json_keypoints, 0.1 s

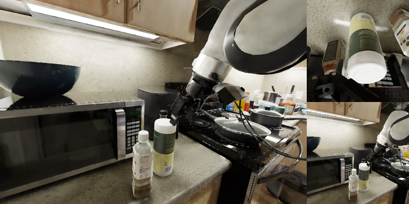R 560 146 238, 39 10 -91, -25 97 -1, 88. Camera 261 423 386, 85 -48 -21, -48 -88 5
{"arm": {"points": [512.9, 134.4, 347.4, 573.5, 93.9, 237.9, 546.5, 198.1, 237.4]}}

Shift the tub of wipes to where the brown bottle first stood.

{"arm": {"points": [513.9, 137.6, 349.8, 576.1, 98.1, 240.8, 548.3, 202.4, 240.6]}}
